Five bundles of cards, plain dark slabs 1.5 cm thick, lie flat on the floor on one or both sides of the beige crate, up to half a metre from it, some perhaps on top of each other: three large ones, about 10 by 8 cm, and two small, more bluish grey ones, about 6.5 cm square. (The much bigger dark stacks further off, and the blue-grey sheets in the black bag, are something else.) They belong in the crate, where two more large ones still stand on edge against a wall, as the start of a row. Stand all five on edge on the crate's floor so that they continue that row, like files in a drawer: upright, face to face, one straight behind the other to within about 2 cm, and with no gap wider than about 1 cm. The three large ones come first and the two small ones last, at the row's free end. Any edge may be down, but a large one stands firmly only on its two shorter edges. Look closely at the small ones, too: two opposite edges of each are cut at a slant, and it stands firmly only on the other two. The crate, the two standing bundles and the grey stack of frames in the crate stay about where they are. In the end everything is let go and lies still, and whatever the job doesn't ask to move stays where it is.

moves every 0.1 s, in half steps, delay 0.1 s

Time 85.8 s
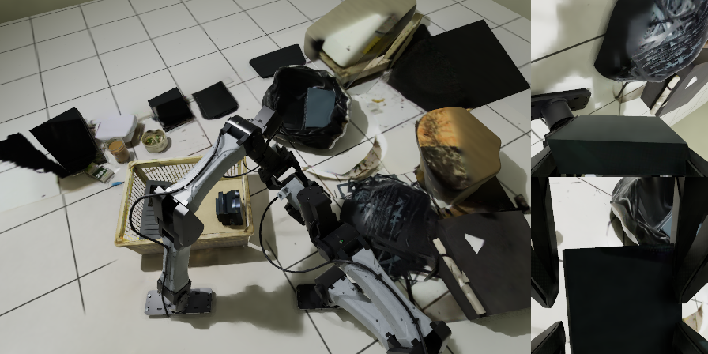C557 R521682357485547587571444543061 L518679359565574483572446544062

L500502500498502499483
L502502501498500499483
R500502500497500501524 L502502501
R500502500497500501524
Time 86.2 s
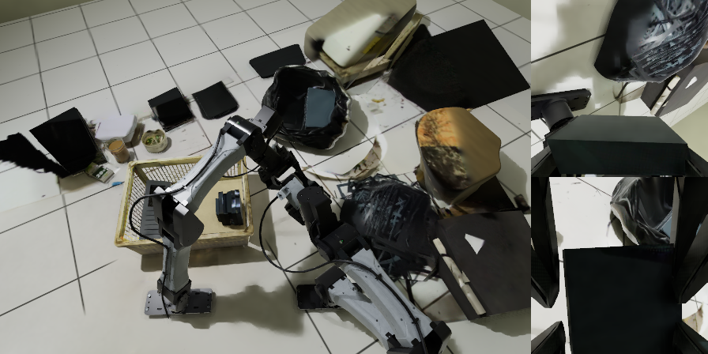C557 R521682357485547587571444543068 L518679359565574483572446543062

R511484487499502504528 L486504525504502499490
R519464474500502506513 L468508548511502499490
R554468488485516508507 L440506563528514498490
R583476510472528508500 L420504560542526499490
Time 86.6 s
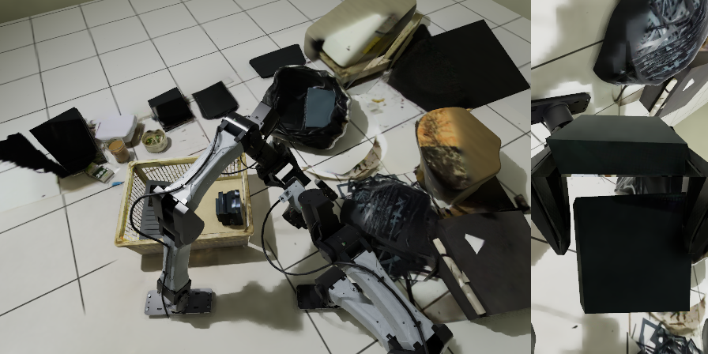C557 R526682354489553584572446543097 L513678365566574486572444541062

R578496519461524517500 L410500553557540499490
R550506516457506528500 L404496549569550501490
R532492510466494546500 L399490541576558505490
R524474512478490556500 L395484532579562509490
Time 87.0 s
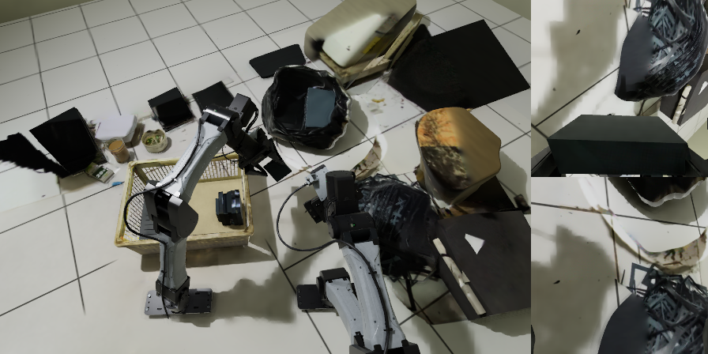C557 R544685356501573568586464537097 L499680374564577493577437513062

R501458511491484560500 L394480523580564511490
R480450510504478560500 L391480518580566513490
R458452506513470546500 L390492509574568519490
R447458502514468534500 L390506503568568524490
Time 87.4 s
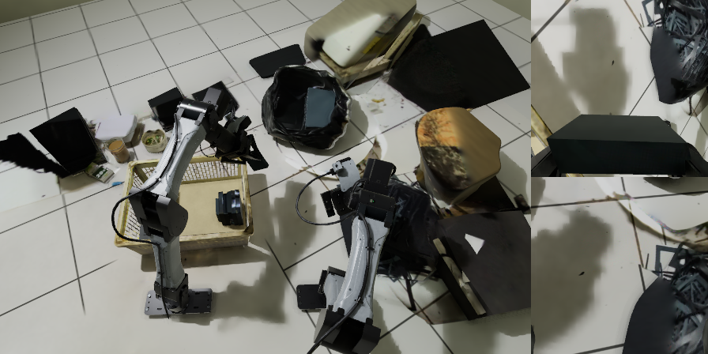C557 R548684356483578561593491537097 L484677379561579503577442474062

R453464502514472521500 L392522497561570526490
R471468505513482511500 L392530491559572527490
R486474506511488506500 L393548478552574527490
R490478505510492503500 L395562468548576528490
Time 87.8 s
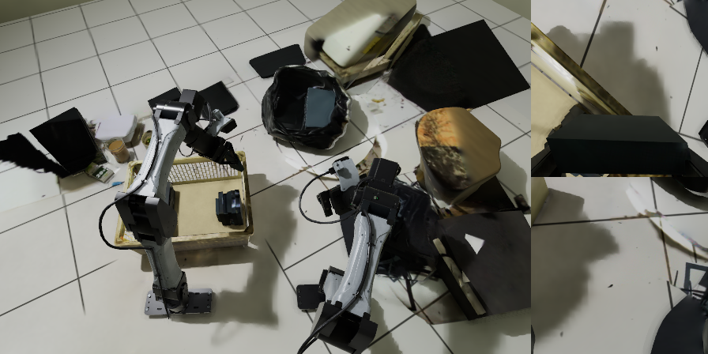C557 R543682355469574560589500545097 L467680379554584508568462438062

R492478506508492502500 L406592453541576524490
R494480504508494502500 L412614440533576521490
R496484505506496502500 L428630424526572519490
R497492501 L438632419522568516490
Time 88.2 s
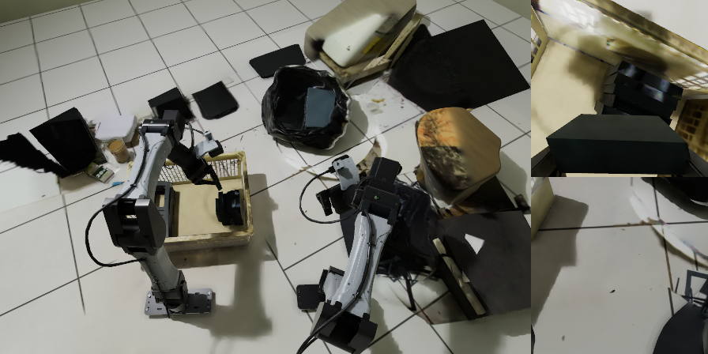C557 R542680356467572562588500547097 L452696373548588505546480414062

R499494502 L450610432527562515490
L459588451534560513490
L474548471527544509490
L486522479515528505490
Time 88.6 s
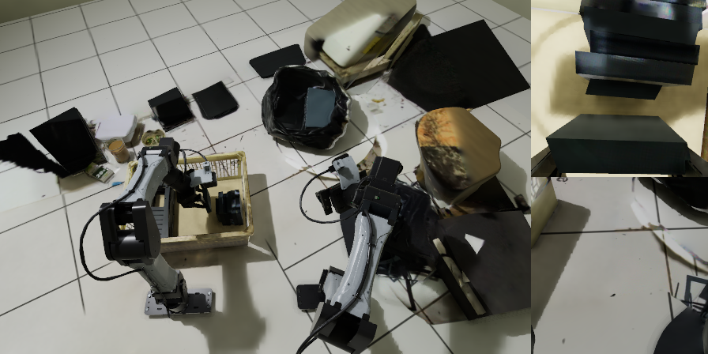C557 R542679356466570562588499548097 L444715364543590503518495402062

L494508487510516503490
L495506488506508502490
L494506486
L494506486
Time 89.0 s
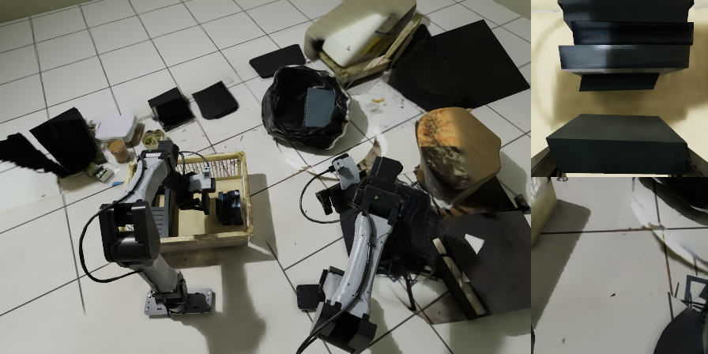C557 R542679356466570562588500548097 L444715364543590503512498401062

L495504490
L497502495
hold
hold
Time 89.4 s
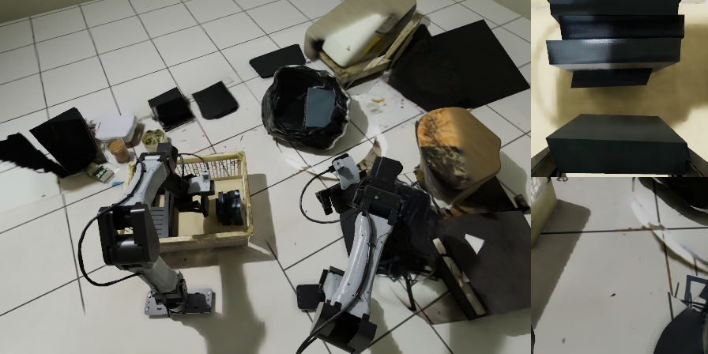C557 R542679356466570562588500548097 L443716362543590504511499401062

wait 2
L497516497498498499490
L496530492494496500490
L495548488492496499490
L495560490492494499490
